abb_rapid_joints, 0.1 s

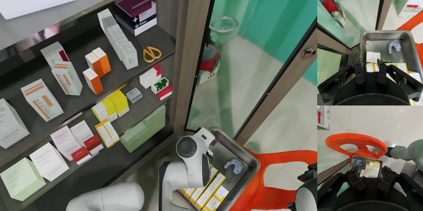R joints 43 -46 -27 -126 -18 84 67, 335 -230 469, -1 1 -100, -100 1 1, 85. L joints 50 -51 -87 -156 -93 142 4, 422 69 143, 42 -10 -90, -20 -98 2, 47. Camera 19 31 1164, 41 28 -87, 57 -82 0
T_ROB_R: MoveAbsJ [43.0,-46.0,-26.7,-126.4,-18.4,84.0,67.0], vmax, fine, tool0;
T_ROB_R: g_MoveTo 85.0;
T_ROB_L: MoveAbsJ [50.4,-51.4,-86.5,-155.7,-92.5,142.5,3.6], vmax, fine, tool0;
T_ROB_L: g_MoveTo 46.8;

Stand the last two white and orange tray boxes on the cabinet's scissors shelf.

T_ROB_L: MoveAbsJ [52.3,-51.3,-89.8,-154.3,-95.9,143.7,6.9], vmax, fine, tool0;
